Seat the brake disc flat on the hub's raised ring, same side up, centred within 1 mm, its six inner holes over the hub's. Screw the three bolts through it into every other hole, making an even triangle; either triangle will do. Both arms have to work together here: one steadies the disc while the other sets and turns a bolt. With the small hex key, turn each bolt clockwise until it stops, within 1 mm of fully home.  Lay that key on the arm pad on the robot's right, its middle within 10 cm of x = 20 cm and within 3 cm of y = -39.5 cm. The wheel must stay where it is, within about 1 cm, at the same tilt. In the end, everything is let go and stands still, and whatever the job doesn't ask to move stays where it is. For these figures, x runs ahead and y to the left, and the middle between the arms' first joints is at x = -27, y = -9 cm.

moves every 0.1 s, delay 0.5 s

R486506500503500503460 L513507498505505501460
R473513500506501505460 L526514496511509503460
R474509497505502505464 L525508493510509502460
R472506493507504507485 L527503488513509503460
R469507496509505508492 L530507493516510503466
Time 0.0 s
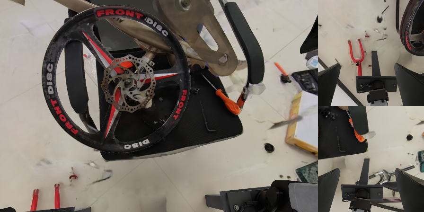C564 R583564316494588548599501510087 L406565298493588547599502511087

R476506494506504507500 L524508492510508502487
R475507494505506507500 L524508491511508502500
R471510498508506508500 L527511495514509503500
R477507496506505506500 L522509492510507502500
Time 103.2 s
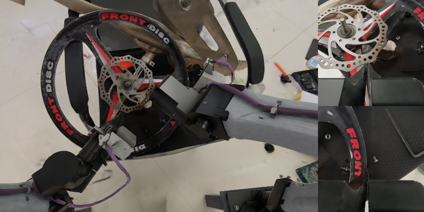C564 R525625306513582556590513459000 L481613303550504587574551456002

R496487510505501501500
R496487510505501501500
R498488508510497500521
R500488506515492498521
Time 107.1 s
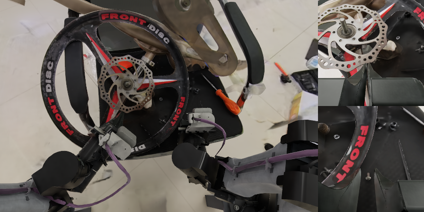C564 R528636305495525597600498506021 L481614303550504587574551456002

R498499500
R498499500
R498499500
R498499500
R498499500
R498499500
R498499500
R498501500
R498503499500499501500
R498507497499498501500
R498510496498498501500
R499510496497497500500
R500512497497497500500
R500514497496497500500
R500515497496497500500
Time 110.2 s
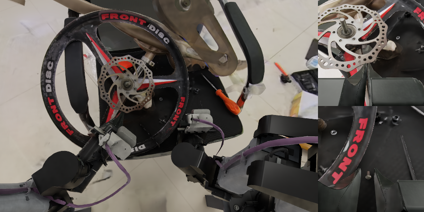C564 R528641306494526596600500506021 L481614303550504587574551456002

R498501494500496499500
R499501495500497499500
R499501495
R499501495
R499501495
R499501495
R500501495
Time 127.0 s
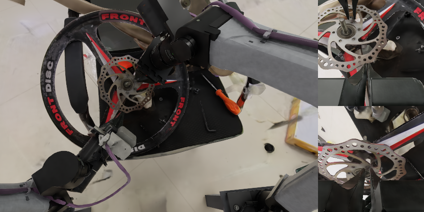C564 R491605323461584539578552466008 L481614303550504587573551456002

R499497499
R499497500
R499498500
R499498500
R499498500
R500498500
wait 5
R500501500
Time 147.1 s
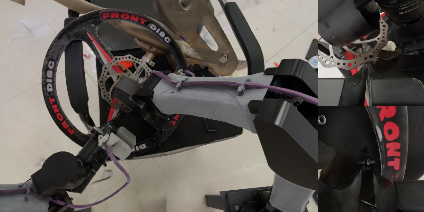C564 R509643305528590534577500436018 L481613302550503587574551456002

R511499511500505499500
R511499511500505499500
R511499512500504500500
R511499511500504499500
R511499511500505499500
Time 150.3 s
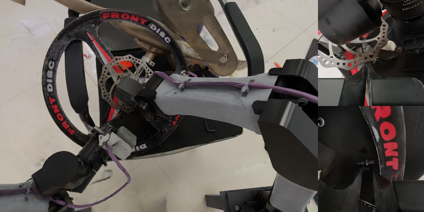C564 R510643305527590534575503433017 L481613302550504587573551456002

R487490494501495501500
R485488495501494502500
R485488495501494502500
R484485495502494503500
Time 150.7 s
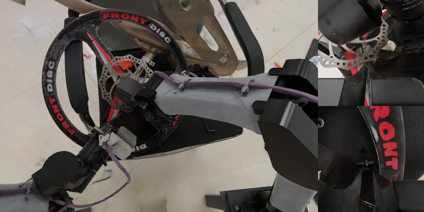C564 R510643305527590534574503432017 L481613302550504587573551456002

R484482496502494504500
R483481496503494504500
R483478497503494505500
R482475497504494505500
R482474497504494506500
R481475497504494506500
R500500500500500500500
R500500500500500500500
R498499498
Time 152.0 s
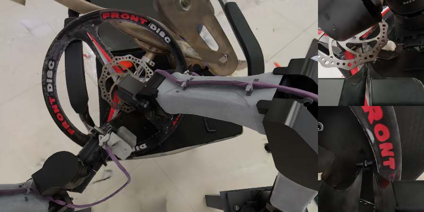C564 R511642307527591531568505427016 L481613302550504587573551456002

R486497479503486491500
R485496479503486491500
R485496479503485491500
R485497479503485491500
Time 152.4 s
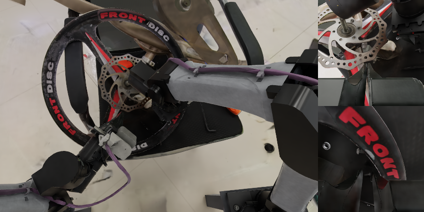C564 R513642310524593528561507421015 L481613302550504587573551456002

R484497479503485491500
R484497479503485491500
R484497479503484491491
R484497479503484491491
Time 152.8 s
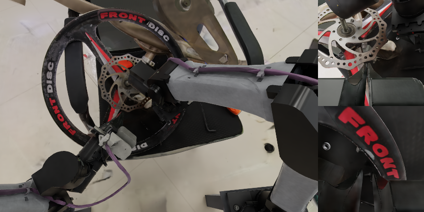C564 R513641310524593527561507421015 L481613302550504587573551456002

R482497481504484493500
R479496483505485494505
R479496482504485494505
R479496483505485495505
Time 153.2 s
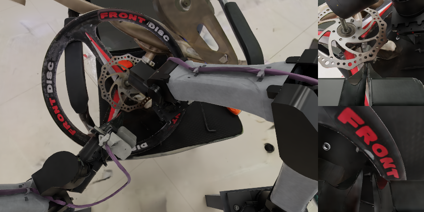C564 R513641310526593526560506421009 L481613302550504587573551456002

R479496482505485495505
R479496482504485495505
R479496482505485495505
R479496482505485495505
R479496482505485495505
R479496482505485495505
R479496482505485495505
R479496482505485495505
R478496483505485496505
R477496483506485496505
R476496483506485497505
R475496483507485498505
R474496482507485499505
R472495481507485499505
R471494479506485500505
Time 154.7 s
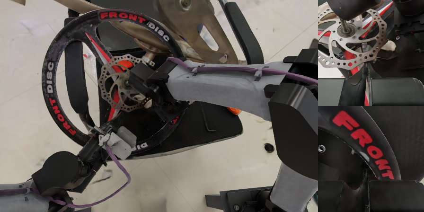C564 R515642310527593526561504421001 L481613302550504587573551456002

R470493478506485501505
R469492478506485501505
R468490477506485502505
R469490477505485501505
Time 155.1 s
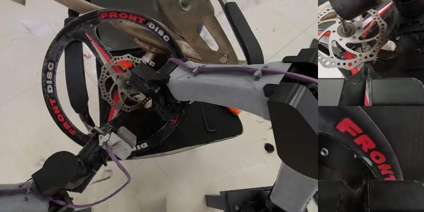C564 R515643311527592528562506421000 L481613302550504587573551456002

R469490477505485501505
R469490477505485501505
R469490476504485501505
R469490476504486500505
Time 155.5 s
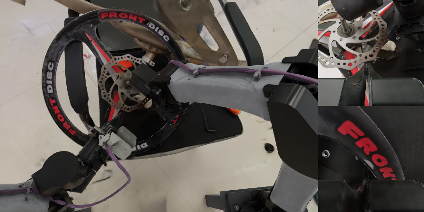C564 R515643312526592530562509422000 L481613302550504587573551456002

R469490476504486500505
R469490477504486500505
R469490477504486500505
R468489477505486501505
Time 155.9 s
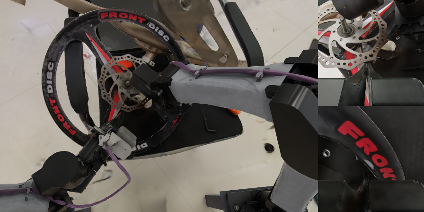C564 R515643312525592531562509422000 L481613302550504587573551456002

R467487477505486502505
R466486477505486502505
R465485477506486502505
R464483478506486503505
R464482478507486504505
R463480478507486504505
R462479478507486504505
R462479478507486504505
R462479478507486504505
R462480478507486504505
R462479478507486504505
R462479478507486504505
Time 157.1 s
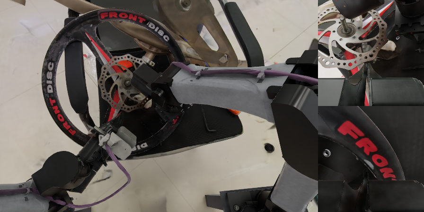C564 R515643312525592532562510422000 L481613302550504587573551456002

R462479478507486504505
R462479478507486504505
R462480478507486504505
R461479478508486506505
R460478479510485508505
R460478479512485510505
R459477479512485511505
R458477478512485511505
R457477478512485511505
R456477478512485510505
R455477478511485510505
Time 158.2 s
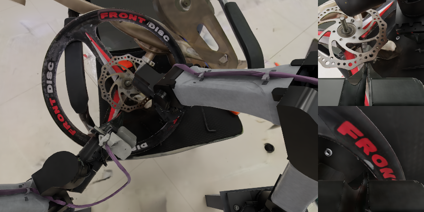C564 R514643312520591535561516423000 L481613302550504587573551456002

R453477478510485509505
R452477478509485508505
R452478477508485507505
R453478477508485506505
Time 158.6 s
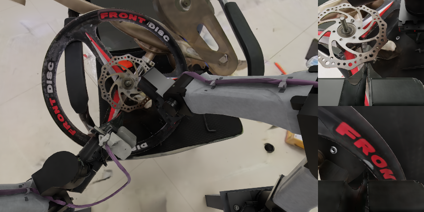C564 R514642313513590541559526424000 L481613302550504587573551456002

R453478476508485506505
R453478476508485506505
R454478476507485505505
R454478476507485505505
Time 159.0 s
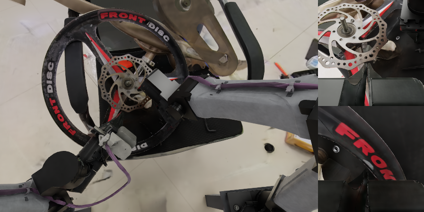C564 R514642313511589544559530425000 L481613302550504587573551456002

R456478478507486505505
R458480478505487506505
R463484482504489506505
R471489486502491504505
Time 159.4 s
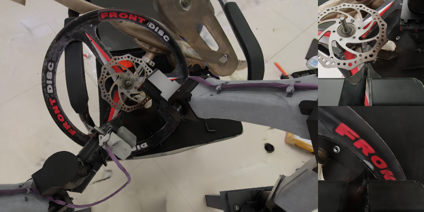C564 R514642313510589544559530425000 L481613302550504587573551456002

R478492489501494503505
R485494494501496502505
R492497496500498502505
R496499498500499501505
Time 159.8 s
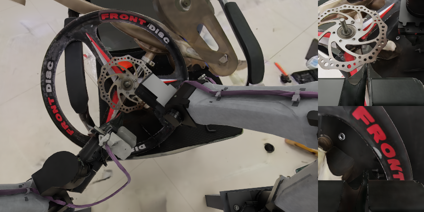C564 R508639310506587549563535431000 L481613302550504587573551456002

R498500499500499501505
R498500499500499501505
R499500498499500500505
R500501498499500500505
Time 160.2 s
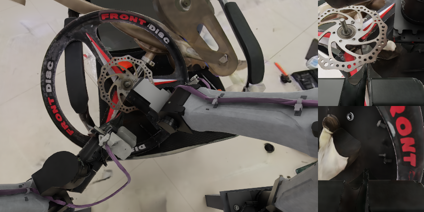C564 R504637308502586550566537434000 L481613302550504587573551456002

R500500498499500500505
R500501499499500500505
R500501499499500500505
R505503499494499498505
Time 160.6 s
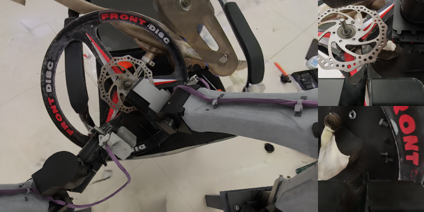C564 R503637308501586551566538435000 L481613302550504587573551456002

R510504499489497497505
R510506498486495497505
R513508500484494496505
R509509499488495497505
R508512498488495496505
R510516496487495495505
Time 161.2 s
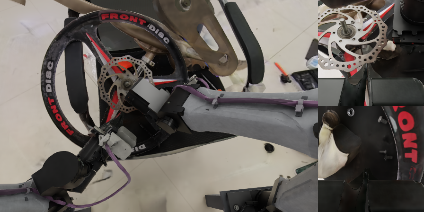C564 R503637306501588547568534435000 L481613302550504587573551456002

R511517498487496495505
R511516499487496495505
R511516498486495495505
R511515498487495496505
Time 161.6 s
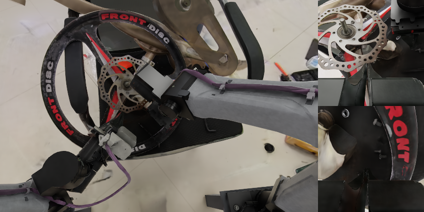C564 R505635306500593536571525435000 L481613302550504587573551456002

R509515499490497497505
R506513499493498497505
R505513499495499497505
R505513500496500497505
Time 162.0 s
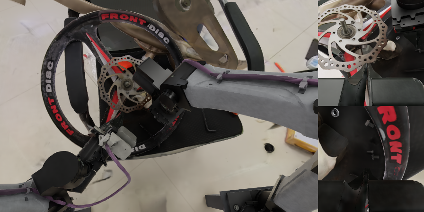C564 R508636306503597525575515436000 L481613302550504587573551456002

R506513500497501497505
R506513500497501497505
R506511500497501498505
R504506500498501499505
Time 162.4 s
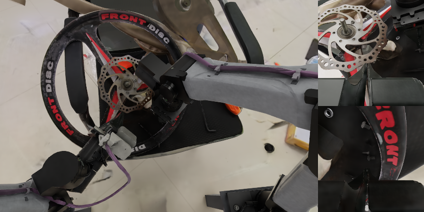C564 R509637305503598520577511438000 L481613302550504587573551456002

R502503500499500500505
R501502499500500500505
R501501499500500500505
R502502498500500499505
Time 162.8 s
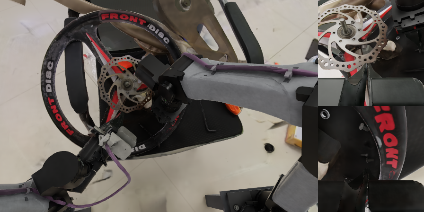C564 R510639305505598518577508437000 L481613302550504587573551456002

R502502499500500499505
R502501499500500499505
R502501499500500499505
R502501499500500499505
R501501499500500499505
R501501499500500499505
R501501499500500500505
R501501500500500500505
R502501499500500499505
R502501498499500499505
R501501499500500500505
R502504500500500500505
R504506499500500499505
R503507500500500500505
R502508501501500500505
R502506502501500500505
R502504501500500500505
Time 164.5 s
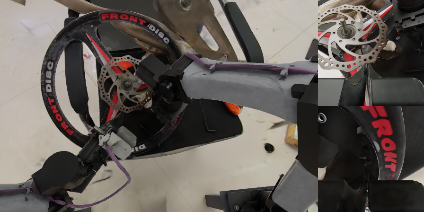C564 R510640305505598517577507437000 L481613302550504587573551456002

R501502502500500500505
R501502502500500500505
R501501502501500500505
R500501503501500500505
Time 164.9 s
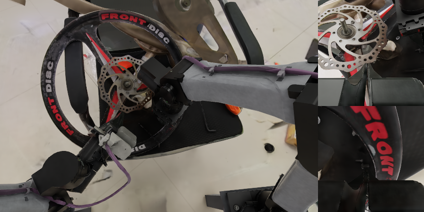C564 R511642304505598517577506437000 L481613302550504587573551456002

R501501502500500500505
R501500502500500500505
R500500502500500500505
R499500501501500500505
R499500500501500500505
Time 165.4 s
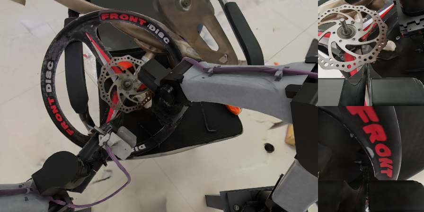C564 R511642305505598517577506437000 L481613302550504587573551456002

R499499500500500500505
R499499499500500500505
R499499499500500500505
R498500501501500501505
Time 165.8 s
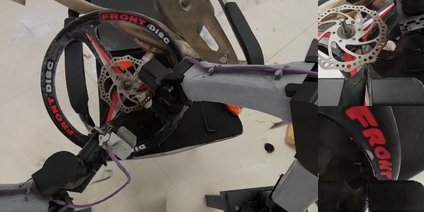C564 R511642305505598517577506437000 L481613302550504587573551456002

R497502503502500502505
R496503504503500503505
R497504503503500503505
R499503502502500503505
R501502499502500502505
R502501498502500501505
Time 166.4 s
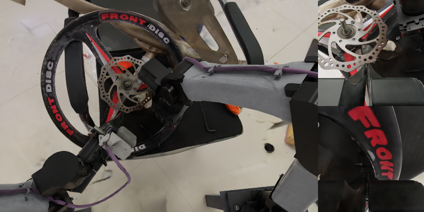C564 R510642306504598518577509437000 L481613302550504587573551456002

R501500498502500502505
R502500498501500501505
R503499497500500500505
R503498496500500500505
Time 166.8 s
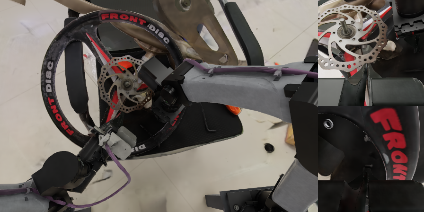C564 R508643308499597522577515437000 L481613302550504587573551456002

R503497496500500500505
R500500500500500500505
R500500500500500500505
R500500500500500500505
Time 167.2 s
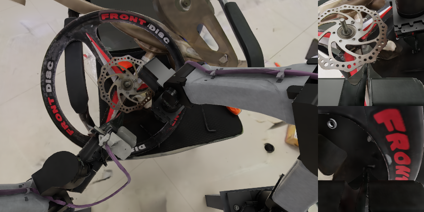C564 R508643309498597524576517438000 L481613302550504587573551456002

R500500500500500500505
R500500500500500500505
R500500500500500500505
R500500500500500500505
R500500500500500500505
R500498500500500500505
R499497500501500501505
R499495501501500501505
R499494501501500501505
R504493505502497497505
R510493510503493493505
R514491515504490489505
R514490520505488488505
R506490520505491493505
R505490519505492494505
R505490518504492493505
R504490518504492493505
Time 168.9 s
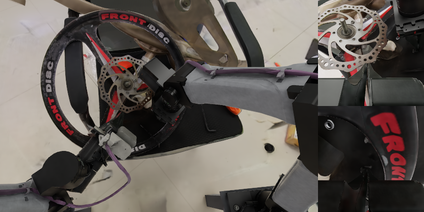C564 R511643308503597524580512441000 L481613302550504587573551456002

R501491515504494496505
R502492514504495496505
R502492515504495496505
R502491516504495495505
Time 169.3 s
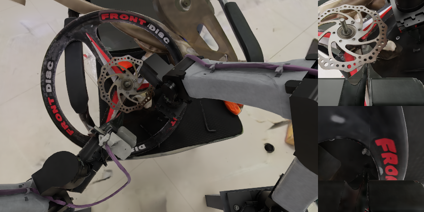C564 R514642312510596527586505449000 L481613302550504587573551456002

R503491516503495495505
R502491515503496496505
R499492513503497498505
R498492510503498500505
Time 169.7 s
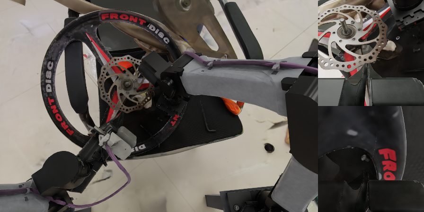C564 R516642314514595529589501455000 L481613302550504587573551456002

R496492509502499501505
R496493508502500501505
R496492508502500501505
R497494507502500501505
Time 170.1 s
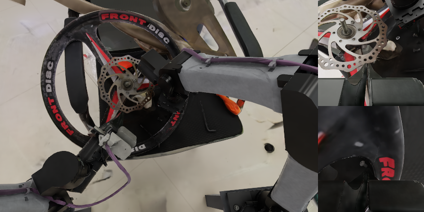C564 R518641316517593531591497459000 L481613302550504587573551456002

R499496504501500501505
R499498502500500500505
R499498501500500500505
R499499501500500500505
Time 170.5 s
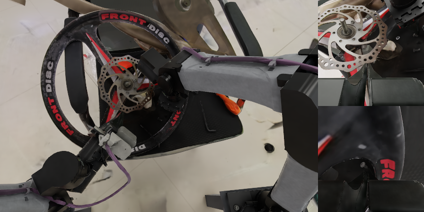C564 R517640317517593532591497460000 L481613302550504587573551456002

R500501499500500500505
R500501499500500500505
R500501499500500500505
R501501499500500500505
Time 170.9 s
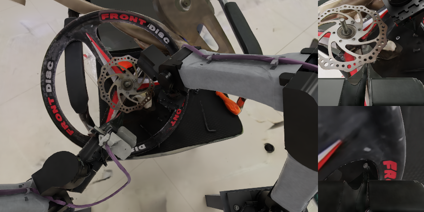C564 R517639318517593533591498460000 L481613302550504587573551456002

R501501499500500500505
R501501498500500500505
R501501498500500500505
R501501498500500500505
R501501498500500500505
R501501498499500500505
R501501498499500500505
R501501498500500500505
R501501498500500500505
R501501498500500500505
R500499500500500500505
R499499501500500500505
R499499501500500500505
R497501500500500501505
R495503499501500501505
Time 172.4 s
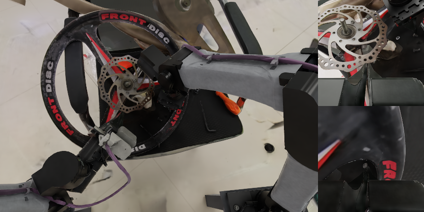C564 R518640318517593533591497460000 L481613302550504587573551456002

R495503499500500501505
R497506498500500500505
R499508497499500499505
R500508497499500499505
R501508497499500499505
R501508497499500499505
R500507497499500499505
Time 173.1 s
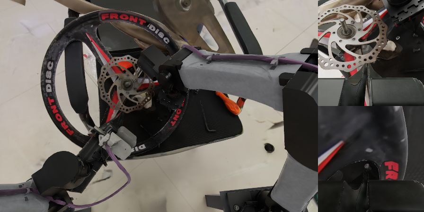C564 R517640318516593534591499460000 L481613302550504587573551456002

R500506497499500499505
R500506497498500499505
R501506497498500499505
R500505497499500499505
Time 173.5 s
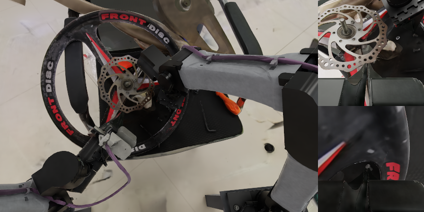C564 R517640319516593534591499460000 L481613302550504587573551456002

R499502498499500500505
R499501498500500500505
R499500499500500500505
R499500499500500500505
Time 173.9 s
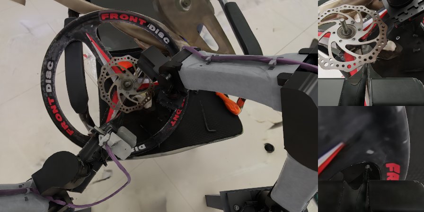C564 R517641318516593533591498460000 L481613302550504587573551456002

R499500500500500500505
R500500500500500500505
R502501500500501500505
R504501500499501499505
R505502500499501499505
R504501500499501499505
R504501500499501499505
R504501500499501500505
R503501501500501500505
